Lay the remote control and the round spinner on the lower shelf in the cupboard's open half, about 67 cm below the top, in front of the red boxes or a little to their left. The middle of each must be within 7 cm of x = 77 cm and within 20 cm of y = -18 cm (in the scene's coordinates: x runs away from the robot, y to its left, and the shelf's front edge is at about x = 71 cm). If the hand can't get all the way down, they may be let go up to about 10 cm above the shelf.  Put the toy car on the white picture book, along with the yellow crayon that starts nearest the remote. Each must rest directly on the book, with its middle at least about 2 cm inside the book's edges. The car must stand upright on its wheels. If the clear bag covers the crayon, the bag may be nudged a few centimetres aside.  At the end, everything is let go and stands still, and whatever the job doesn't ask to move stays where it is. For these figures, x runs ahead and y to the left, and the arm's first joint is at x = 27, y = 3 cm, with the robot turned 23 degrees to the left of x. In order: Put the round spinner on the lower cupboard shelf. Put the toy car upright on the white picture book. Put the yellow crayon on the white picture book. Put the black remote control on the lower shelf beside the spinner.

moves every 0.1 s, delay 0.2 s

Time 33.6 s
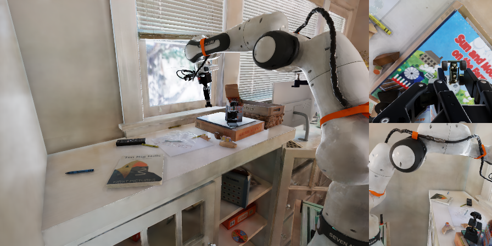C516 R532546496517598497515500599031e576486393

hold
R501501499
R501501499
R501501499
hold
hold
R501501499
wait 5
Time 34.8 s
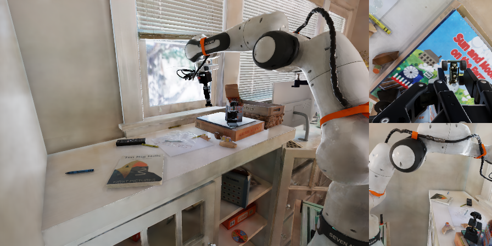C516 R532546496517598497515500599031e576486393

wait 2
R495500493500498500490
R490501486500495500490
R479503471501490500490
R470504459501486501490
R460505443501482501490
R456506431501478500490
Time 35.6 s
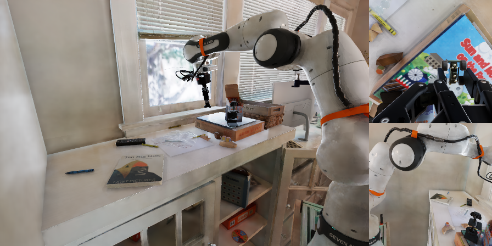C516 R530547493518598497512501599031e576485392

R454507425502476500490
R454508423502475500490
R456509423503475500490
R458509426503475500490
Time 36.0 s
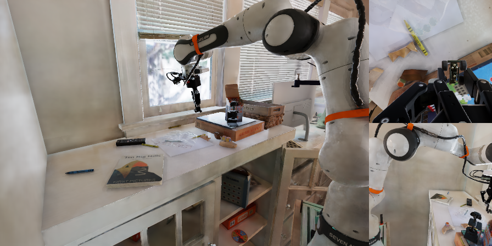C516 R513549473517599499489502599031e575477380

R458509428503475500490
R457509430503475500490
R455509431503475500490
R454509432503474501490
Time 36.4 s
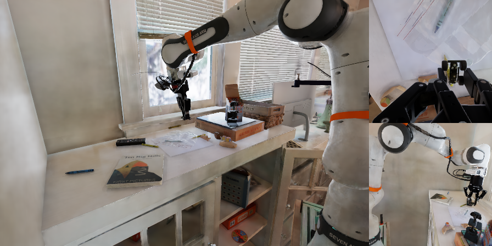C516 R500552453517599503468503595031e576471370

R453508433503474501490
R452508434503475501490
R451507434503475501490
R449507434503475501490
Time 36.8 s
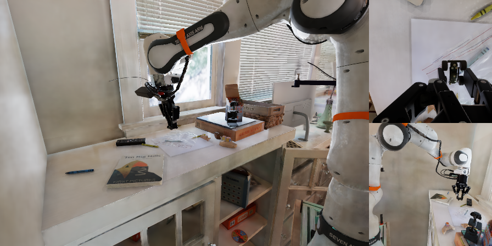C516 R484556427515599508442503582031e575469362

R448507435502474502490
R446508435502474502490
R448510441501474502490
R450512447501474502490
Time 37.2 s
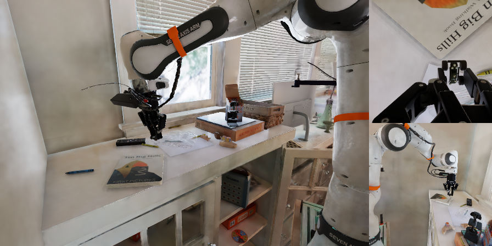C516 R470559405513598512424502564031e572468357

R458522462500482502490
R465531474500490502490
R474532489500495502490
R481530497e482511507
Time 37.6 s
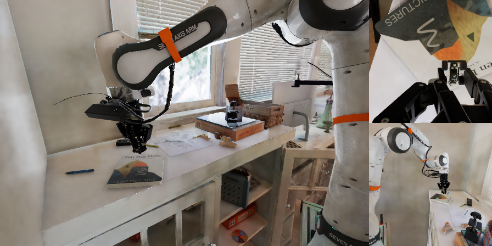C516 R459563387509598516411501545031e568470356

R485524501e486508505
R488518501
R490509500
R491503500
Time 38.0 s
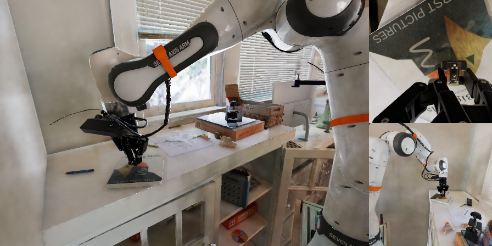C516 R456573386509598515409502542031e563472358

R491500500
R491499501
R491499501
R493499500
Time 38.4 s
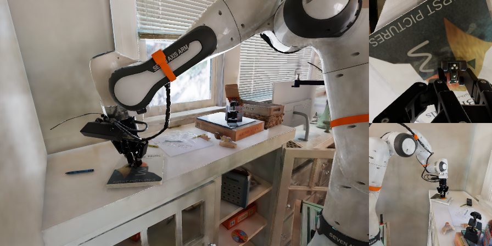C516 R456574385509598515409502542031e563473358

R495500500
R497500500
R498500501
hold
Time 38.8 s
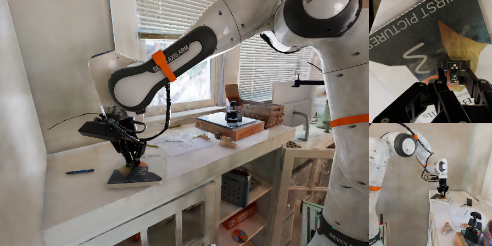C516 R454574385507598516409500542031e563473358

hold
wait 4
R499499500499500500518
R499499500499500499518
R500498499499500499518
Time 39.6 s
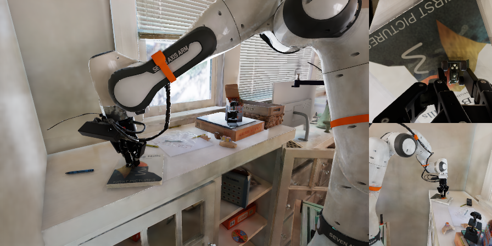C516 R454574386507598516410499543031e562473358

R501498499499500499512
R502485500
R503472500
R505464509499495498500
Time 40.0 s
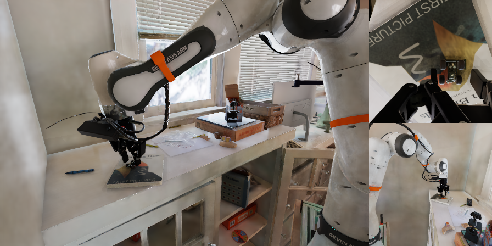C516 R453574386506598516410499543049e562473358

R507461515498490498500
R509469521496478497500
R512478525495469497500
R513488532493462496493
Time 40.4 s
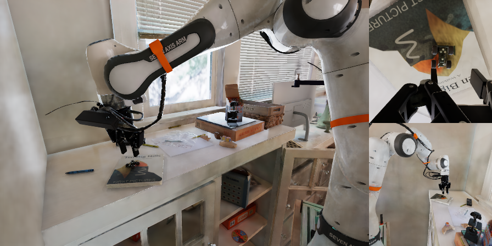C516 R451567389506598517409498540049e562473358

R513493537493458496493
R510495539492456497492
R507496540492455498500
R504497540492455499495
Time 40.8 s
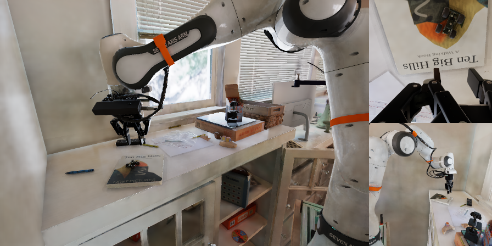C516 R454561401504599515400504503042e565472360

R502498540492455499500
R500499540492455499494
R499499540491455499500
R499499539491455499494
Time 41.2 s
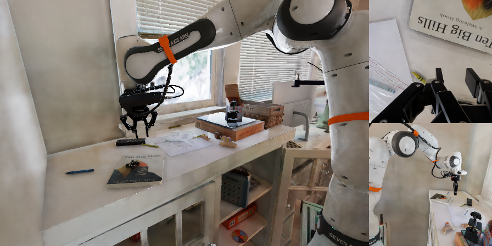C516 R456560416502599512409506460036e566474366

R500498539491455498500
R501498533491460498500
R500497527492465499500e491518523
R499497518493474499500e492515516
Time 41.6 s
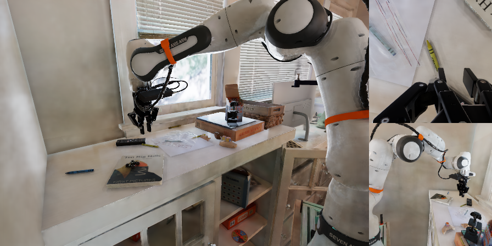C516 R457561430500600507435505424030e565477373

R498496510494481499500
R498496502495488499500
R498496498496493500500
R499496495497496500500
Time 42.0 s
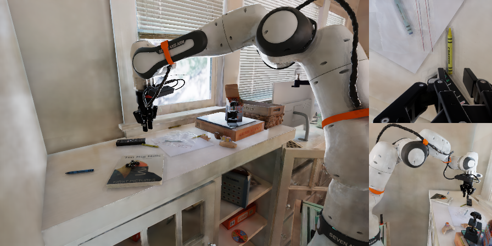C516 R457561437500600503455503411030e563482378

R500496494497497500500
R501496494497497500500
R502496494497497500500
R502497496
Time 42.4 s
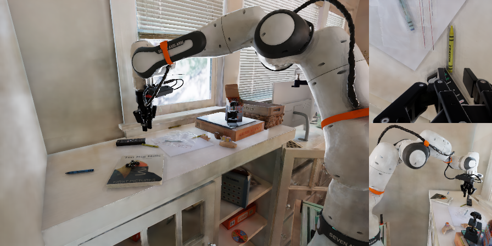C516 R456561437500600502458502409030e562483379

R502498498
R502499499
hold
hold
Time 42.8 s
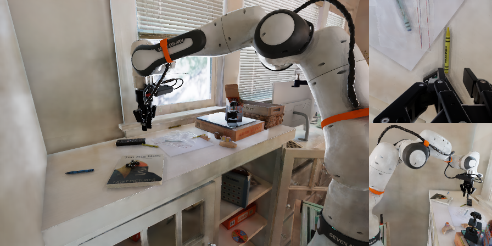C516 R456560436500600500460500408030e562483379

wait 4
R504512498
R507525495
R508538494501499500500
R507546495
R506541497
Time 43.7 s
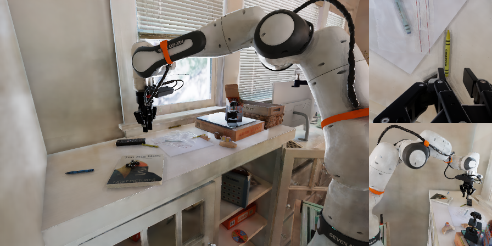C516 R457562436501600499460499408030e562483379

R504533499
R502524501
R500519502
R499517502
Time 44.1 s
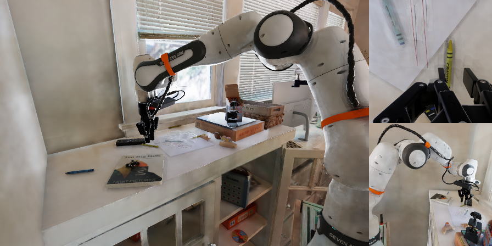C516 R459574434501600498461499408030e563483380

R499517502
R498514503
R498510503
R498507503
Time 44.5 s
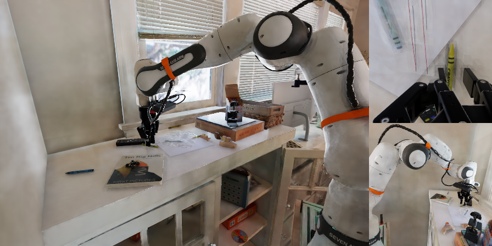C516 R459578434501600498461499408030e563483380

R498506503
R498505503
R498505503
R499505502502500501469
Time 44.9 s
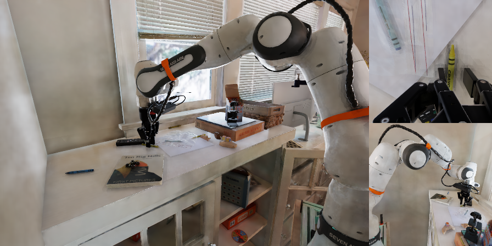C516 R459578434501600498461499408030e563483380

R500503501501500500469
R500501500501501500472
R499500499500501500481
R499500498500501500490
